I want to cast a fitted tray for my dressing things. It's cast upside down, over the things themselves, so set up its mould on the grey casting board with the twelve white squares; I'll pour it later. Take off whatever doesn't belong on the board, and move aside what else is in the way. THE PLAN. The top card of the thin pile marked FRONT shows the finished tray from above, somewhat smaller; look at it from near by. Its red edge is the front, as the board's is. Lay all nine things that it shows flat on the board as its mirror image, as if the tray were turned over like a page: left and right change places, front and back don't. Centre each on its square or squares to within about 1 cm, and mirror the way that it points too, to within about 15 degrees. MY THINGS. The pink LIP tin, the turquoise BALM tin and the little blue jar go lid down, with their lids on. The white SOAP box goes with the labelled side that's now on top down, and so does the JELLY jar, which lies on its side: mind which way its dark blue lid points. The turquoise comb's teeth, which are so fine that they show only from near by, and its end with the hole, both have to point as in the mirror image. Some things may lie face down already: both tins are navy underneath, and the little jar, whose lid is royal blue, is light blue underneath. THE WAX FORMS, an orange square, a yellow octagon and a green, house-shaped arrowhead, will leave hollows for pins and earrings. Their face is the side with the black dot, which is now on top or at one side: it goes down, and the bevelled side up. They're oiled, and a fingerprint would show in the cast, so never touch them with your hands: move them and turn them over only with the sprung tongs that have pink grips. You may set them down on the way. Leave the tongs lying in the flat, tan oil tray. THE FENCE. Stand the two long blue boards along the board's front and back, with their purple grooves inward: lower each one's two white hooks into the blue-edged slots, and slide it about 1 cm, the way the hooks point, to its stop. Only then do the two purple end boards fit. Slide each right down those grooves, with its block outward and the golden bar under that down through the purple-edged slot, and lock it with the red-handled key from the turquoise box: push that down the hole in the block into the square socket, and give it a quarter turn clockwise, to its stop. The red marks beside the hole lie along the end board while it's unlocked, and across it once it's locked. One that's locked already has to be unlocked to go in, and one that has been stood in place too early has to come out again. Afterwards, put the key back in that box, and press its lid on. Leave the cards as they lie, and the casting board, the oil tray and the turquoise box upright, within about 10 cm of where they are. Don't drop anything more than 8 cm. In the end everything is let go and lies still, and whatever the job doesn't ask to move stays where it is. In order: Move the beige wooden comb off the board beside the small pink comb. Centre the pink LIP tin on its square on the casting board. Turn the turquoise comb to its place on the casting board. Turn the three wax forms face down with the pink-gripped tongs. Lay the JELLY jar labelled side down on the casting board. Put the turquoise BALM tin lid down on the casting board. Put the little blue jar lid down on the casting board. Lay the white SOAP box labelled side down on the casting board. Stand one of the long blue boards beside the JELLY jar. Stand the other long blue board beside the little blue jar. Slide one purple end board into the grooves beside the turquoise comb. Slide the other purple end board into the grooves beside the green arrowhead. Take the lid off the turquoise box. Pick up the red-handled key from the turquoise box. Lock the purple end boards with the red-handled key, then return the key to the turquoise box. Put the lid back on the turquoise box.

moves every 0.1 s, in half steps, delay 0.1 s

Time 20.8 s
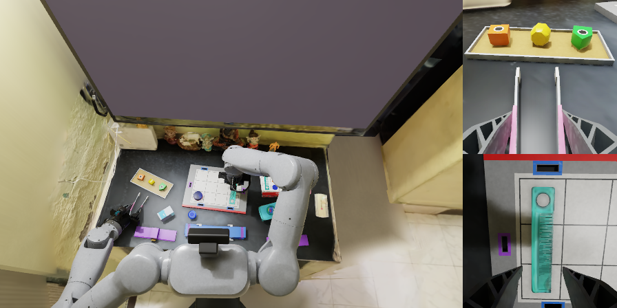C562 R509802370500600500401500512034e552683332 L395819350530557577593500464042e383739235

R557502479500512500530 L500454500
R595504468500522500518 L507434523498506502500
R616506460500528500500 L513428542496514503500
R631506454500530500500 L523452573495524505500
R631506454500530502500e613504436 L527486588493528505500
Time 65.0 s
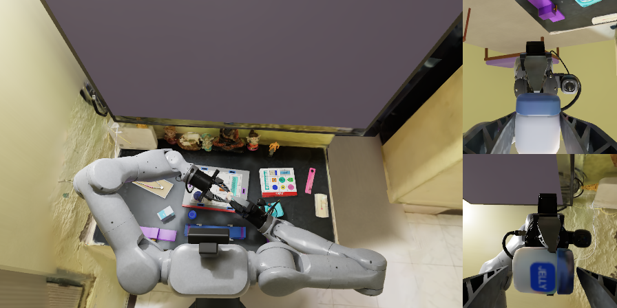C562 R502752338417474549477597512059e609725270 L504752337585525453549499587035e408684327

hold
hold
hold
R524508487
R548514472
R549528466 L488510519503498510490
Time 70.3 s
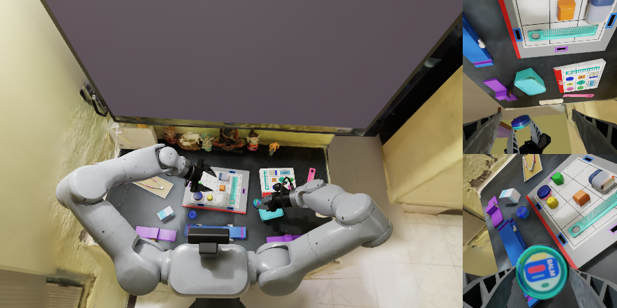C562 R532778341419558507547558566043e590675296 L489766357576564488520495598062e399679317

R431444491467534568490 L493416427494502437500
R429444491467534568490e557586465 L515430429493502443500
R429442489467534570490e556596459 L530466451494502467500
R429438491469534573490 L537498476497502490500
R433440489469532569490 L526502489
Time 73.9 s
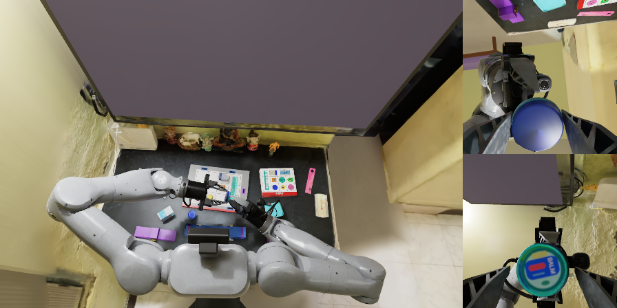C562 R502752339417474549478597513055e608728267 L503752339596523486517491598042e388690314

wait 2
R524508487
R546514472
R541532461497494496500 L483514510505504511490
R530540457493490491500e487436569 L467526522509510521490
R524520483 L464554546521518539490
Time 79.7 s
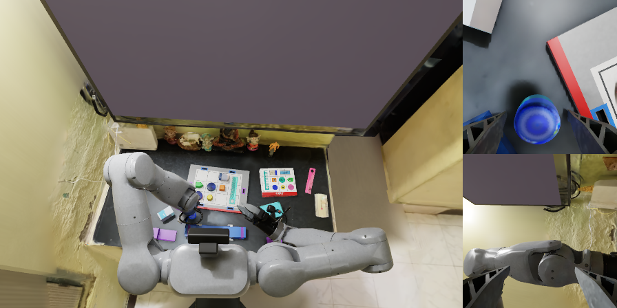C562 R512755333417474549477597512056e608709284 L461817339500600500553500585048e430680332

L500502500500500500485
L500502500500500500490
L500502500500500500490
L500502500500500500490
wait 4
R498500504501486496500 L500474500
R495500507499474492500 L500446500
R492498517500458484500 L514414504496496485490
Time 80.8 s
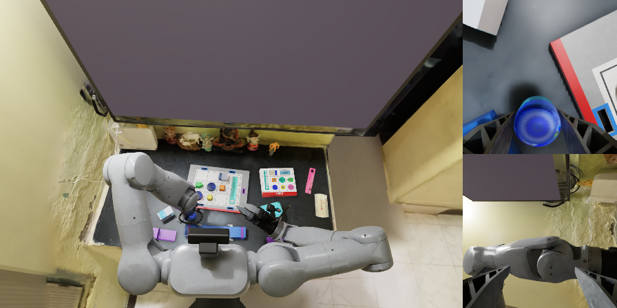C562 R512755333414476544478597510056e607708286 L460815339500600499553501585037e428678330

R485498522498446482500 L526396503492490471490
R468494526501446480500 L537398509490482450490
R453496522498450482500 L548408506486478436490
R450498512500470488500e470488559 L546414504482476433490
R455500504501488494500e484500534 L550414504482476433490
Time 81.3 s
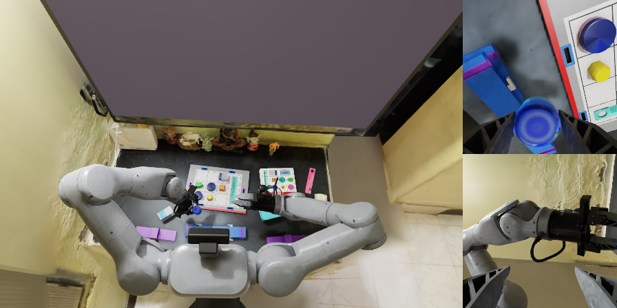C562 R504754337401490504490599500056e601699299 L470791338539591490542492591037e407670315

R476500499 L550416506482476433490
R492500497 L548416504480476433490
R498500500 L546416504480476433490
L546418502480478433490
L542424501480478437490
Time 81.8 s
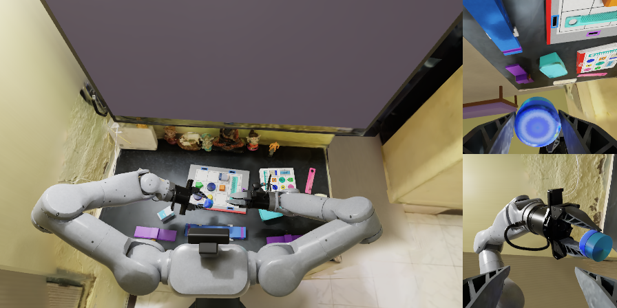C562 R500754337400491501491600500056e599699303 L483768338587549490516491598037e386683305

L540428501481480439490
L531446498485486456490
L521466495489492472490
L512482498496496485490
L504496499
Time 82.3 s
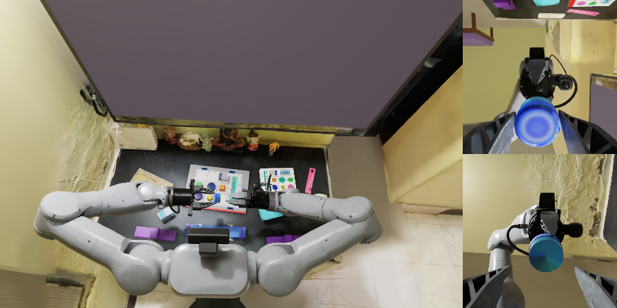C562 R500754337400491501491600500056e599699303 L491754338599510499501500600037e380695304

hold
hold
hold
R474500501500500498500
R448498499499500494500
R444496493
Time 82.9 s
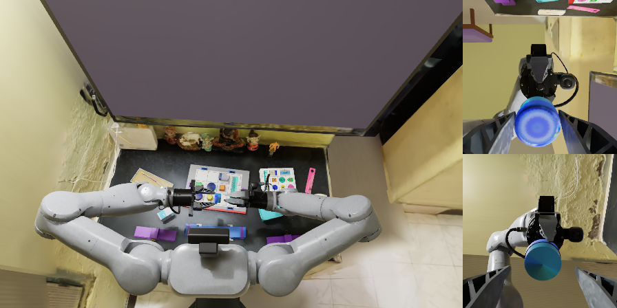C562 R497754338400493502493600500056e598699305 L492753338600509499501500600037e380696304

R450496494
R472500496500498500470
R491502495500498500470
R500502500500500500482
R500500500500500500490
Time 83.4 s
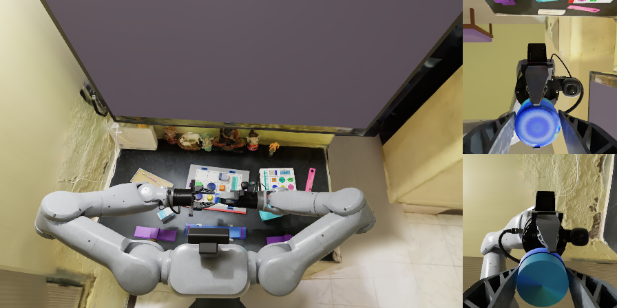C562 R489753337400494501494600500037e595698310 L492753338600509499501500600037e379696304

R500500500500500500490
R500500500500500500490
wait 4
L500500500500500500514
L500500500500500500514
L500500500500500500510
hold
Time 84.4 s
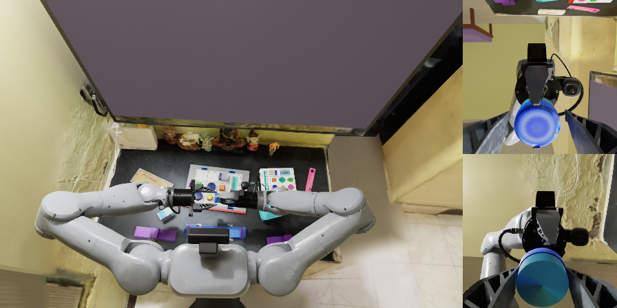C562 R489753337400494501494600500037e595698310 L492753338600509499501500600049e379696304

hold
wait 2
L472498500
L443496501
R513512506503496488490 L436496508
R525526509509492477490 L444494509
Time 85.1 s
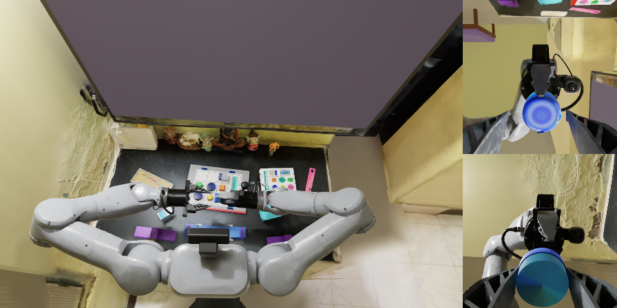C562 R489754337400495500495600500037e594697310 L485753337600509498502501600050e376696298

R519548523518486456490 L453512508496494516500
R508566531522480440490 L461530507492490531500
R502570534527476433490 L451544502488488549500
R500572534527476431490e431436534 L437560502482486564500
R500570532525474431490e421442536 L429566503481484570500e552390484
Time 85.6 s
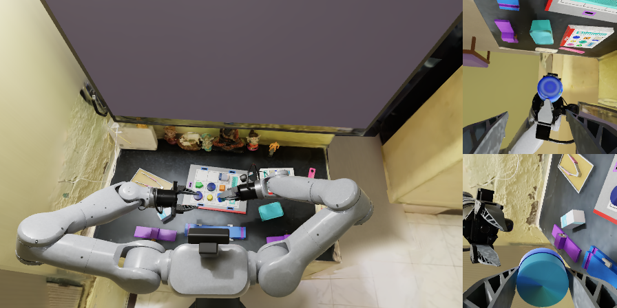C562 R492770343410542489540590518037e585685313 L472761338593536503493509599050e376690287

R500568534525474433490 L427570501481484572500e561402500
R502572534525474433490 L428570499481484572500
R502574531525474431490 L428570499481486572500
R500574530523474428490 L428572497479486572500
R498572528523472430490 L430572495477486572500
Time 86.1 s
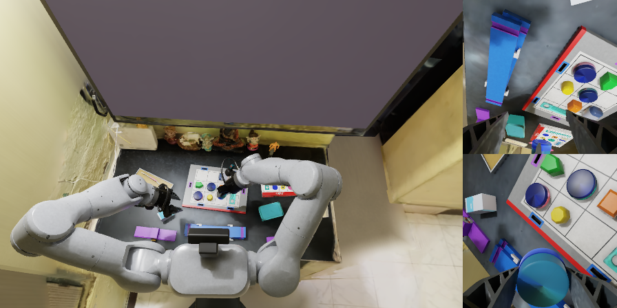C562 R494789353456589489578544545037e558674323 L453780339551586504467515593050e392668291

R499582526522474436490e360522537 L430572493477488572500
R499592520517476442490e372548536 L430572497477488572500
R493590505508486469490 L432568495477488568500
R492584497501494490490 L436566496478490564500
R502560496 L454550498484492548500
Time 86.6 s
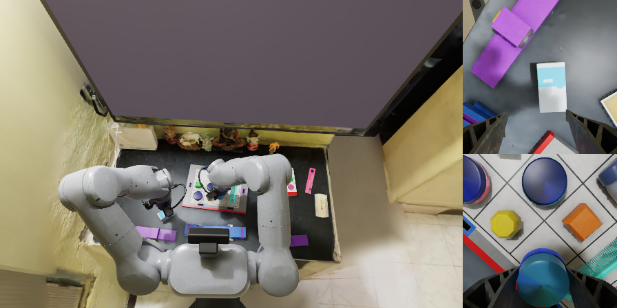C562 R494810359499600500579501562037e529679331 L434797339491599487446506584050e415664314

R502538498e508534519 L470536498490496533500
R500516500e513518512 L484518500494498515500
R498504500 L496506501
hold
hold
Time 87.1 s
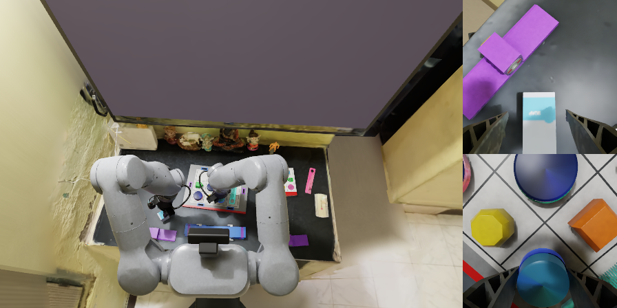C562 R494816358500600500579500562037e529686335 L429803338473594480442501582050e427671325

hold
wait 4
R500500500500500500514 L498520500
R500500500500500500507 L498540500
R500480500 L498552498
R500462500 L498554498
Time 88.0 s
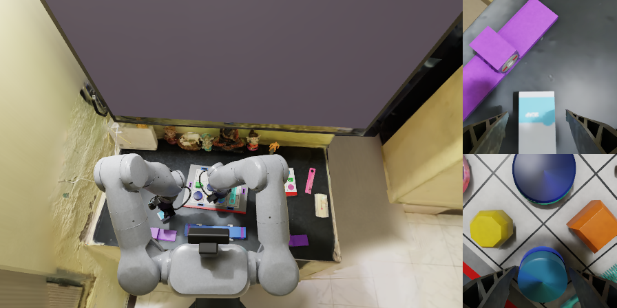C562 R494816358500600500578500562045e530685334 L428808339472594480443500582050e428674328

R500444502 L499538496
R500436500e533460480 L499522496
R500444502e532470484 L498510500502500500474
R498458502 L498504500502500500474
R500478502 L500500498500500500485
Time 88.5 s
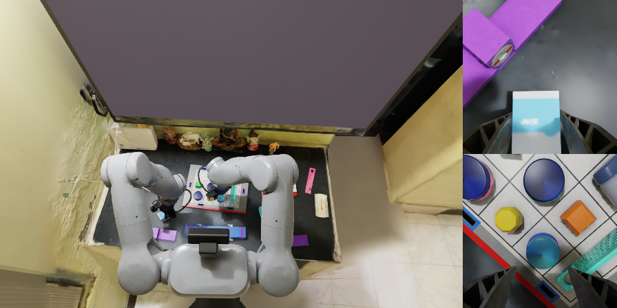C562 R494803358500600499578500562044e534678331 L428815339472594481443500582037e429680332

R500492502 L500500498500500500489
L500500498500500500489
L500500498500500500489
R502484498502498514510 L500474498
R502470498506494529510 L500446500
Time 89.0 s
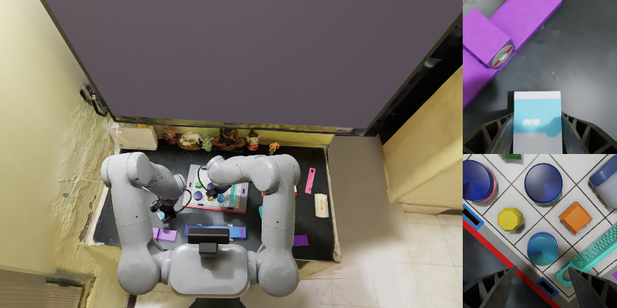C562 R494801358498600500578501563046e538676329 L428814338472594480443500582036e428678331

R506448499510494550506 L515418512504500484490
R508436497510494562500 L530404518506498469490
R512426500510496568500 L549410526509496449490
R510424499511494570500e668546435 L564424532510496435490
R510424499511494572500e652566431 L567430531511494429490
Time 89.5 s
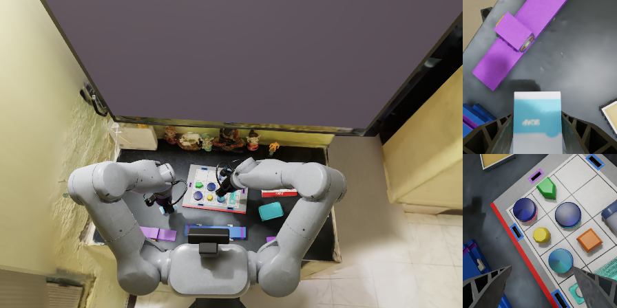C562 R494786358451587507563530572053e568676320 L437795340500598482445515582036e415666315

R510424499511494574500 L565430530511494429490
R514428502511494572500 L564430532511492429490
R514430504509494570500 L564430532511494429490
R512432503510494568500 L565430530509494429490
R510432503512494568500e531580494 L563432530509494431490
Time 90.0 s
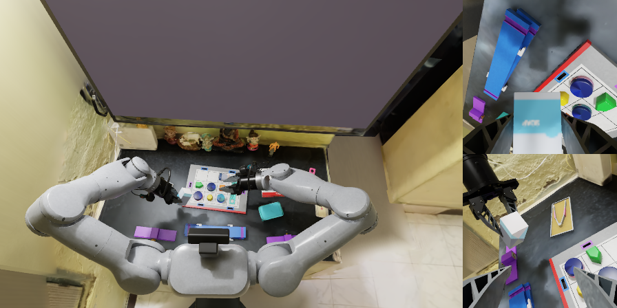C562 R495765357407537506526552581053e594693308 L455776347561579491461540583036e391673300

R492438501510492564500e510572517 L563434530509494431490e439586490
R478444501509492560500 L563432528509496429490e449592504
R462472497504494535500 L559436526507496432490
R456498496499498510500 L553444525506496438490
R472498496 L540460517504496454490
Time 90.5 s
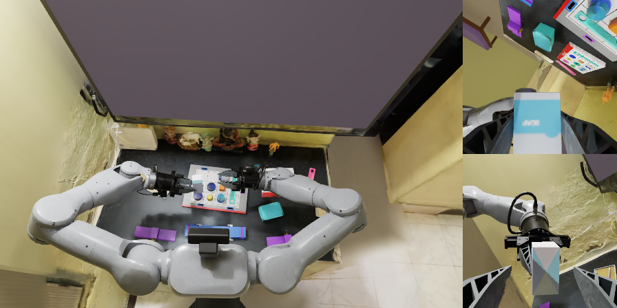C562 R490751358400492502498550587053e595707313 L472758354596527497488550586036e379692300

R489498495 L525478509502498470490
L511490505502500486490
L503500504
L500500502
hold
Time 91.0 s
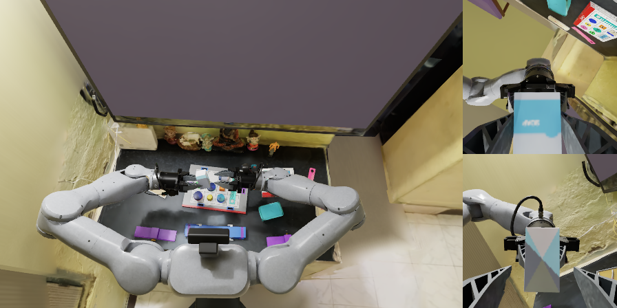C562 R488751357400491502497550586053e593707315 L477753355600509499497550587036e379698305

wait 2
R476498501
R450496500502500502500
R444494495
R452498494
R474498497500500500471
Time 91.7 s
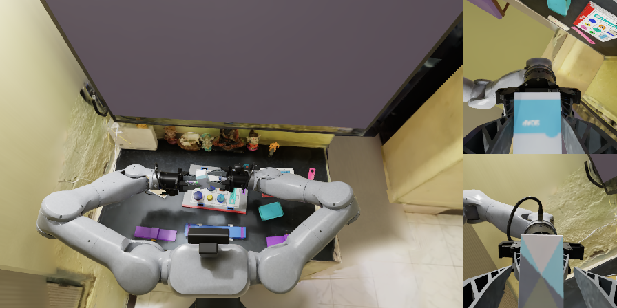C562 R479750357401490502497549587053e590707319 L477753355600509499497550587036e379698305

R490500497500500500471
R500500500500500500483
R500500498500500500489
R500500500500500500489
R500500500500500500489
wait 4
L500500502500500500514
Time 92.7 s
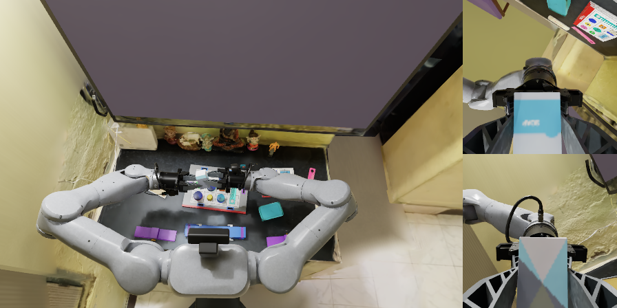C562 R477750357401490502497549587036e589707320 L477753355600509499497550587036e379698305

L500500502500500500514
L500500500500500500510
hold
hold
hold
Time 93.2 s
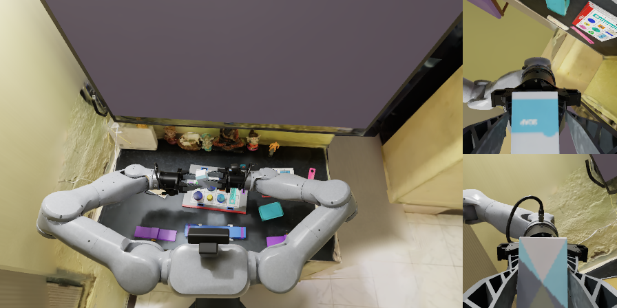C562 R477750357401490502497549587036e589707320 L477753356600509499496550587049e379698304

hold
L474496499
L446494499
R509514507503498490490 L436496508
R520530517507496479490 L440496509
R511556540514494455490 L465496506
R497578556520490438490 L487498504
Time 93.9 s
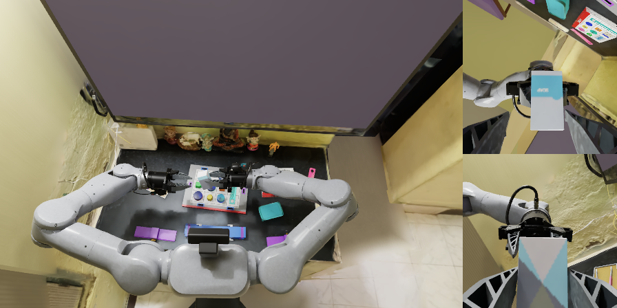C562 R479755359400502500501547588036e587704321 L465752355600509498497550587049e376699299

R488580563523488432490
R486584565523488430490
R486584563523486428490
R484586561523486428490e396470543
R484586561523486430490e388484542
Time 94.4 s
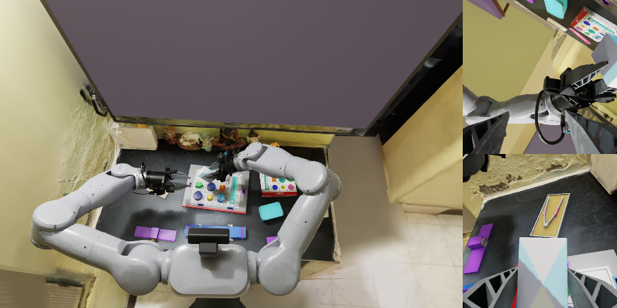C562 R478778375421562497515525596036e567692330 L464752356600509499497550587049e375699298

R480584560521486432490
R482592550518486438490
R483598542517488448490
R489592521510492471490
R492582503503496490490
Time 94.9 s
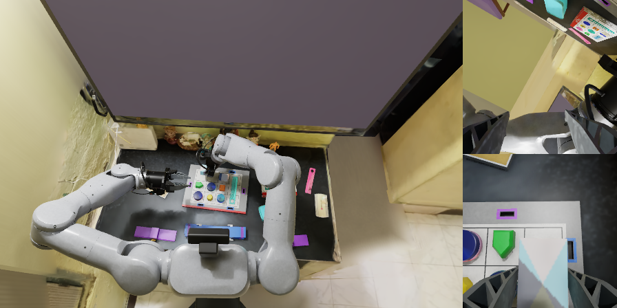C562 R475801388463593504512501599036e540693338 L464752356600509499497550587049e375699298

R502560498e500546512
R502538498e507534509
R498514502
R499504504
R499498504
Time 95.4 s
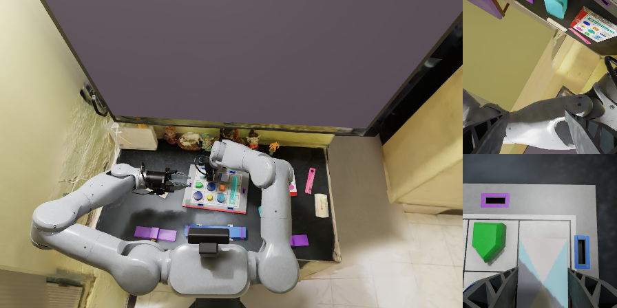C562 R475811388466594504511500599036e537702341 L464752356600509499497550587049e375699298

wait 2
R508496501
R514494500
R518498500
R518504500
R512504500
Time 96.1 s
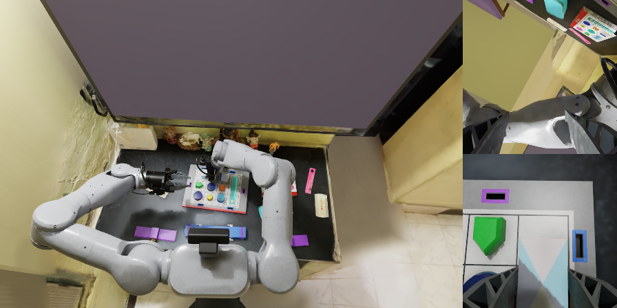C562 R477811388466594504512500599036e538701341 L464752356600509499497550587049e375699298

R506502501
hold
hold
R502500500500500500514 L490500501488490500500
R502500500500500500507 L480500501476480501500
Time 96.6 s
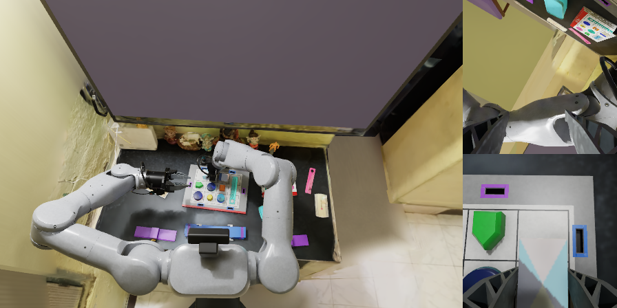C562 R478811388466594504512500599037e539700341 L464752356600509500495551586049e375700296

R502470500 L466496502462466499500
R502442500 L463494503460462499500
R498454504 L476484501474472495500
R500454472500498498520 L467488504466466500500e526396483
R502444436497498492520 L451500502447456505500
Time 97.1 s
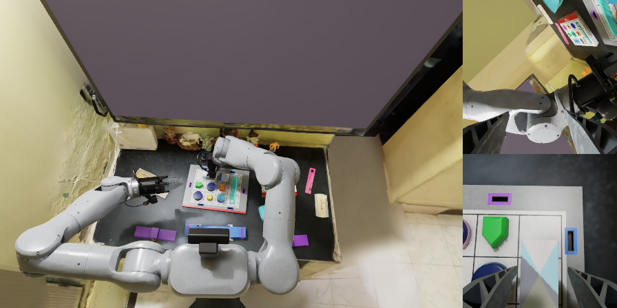C562 R479803387466594504511500599047e541695339 L456752357596512524475576560049e371700280

R502462402500496486512 L446506495447456507500
R504496375500494482500 L450506496451460506500
R506514354496492481500e516474486 L466504498465472506500
R504512355498492482500e511486491 L478500497477482505500
R502512353496492481500 L488500498490490503500
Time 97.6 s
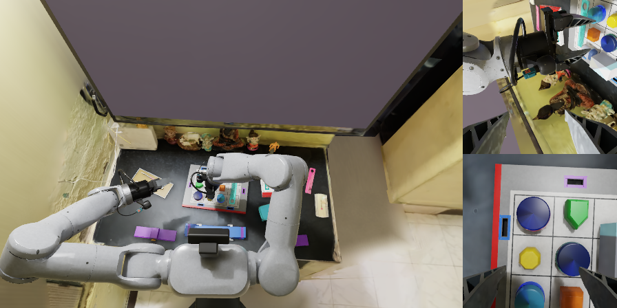C562 R480800360481598503508498600062e543683334 L445753357583530547460591514049e382675275

R504514353497490479500 L496500498
R505514362496490481500
R507514366496492481500e455502502
R505512400498494486500e459504503
R501510426497492492500
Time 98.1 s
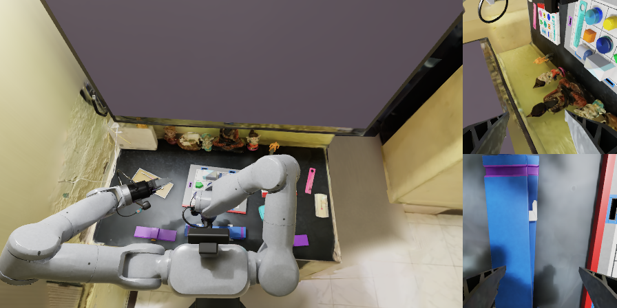C562 R482804326497600501504499600062e537681333 L444753357582532548459591510049e384672274

R500504466499496496500
R500502486
hold
hold
L511516509505514511500
L522530519509528521500
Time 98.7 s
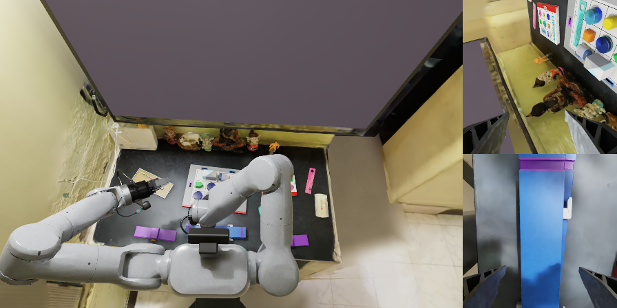C562 R482805320500600500502500600062e533681333 L444753357582533547457590512049e384673276

L538546533516546534500
L549560541521558545500
L554562547524562545500
L554566547522564547500
L555572545520564551500
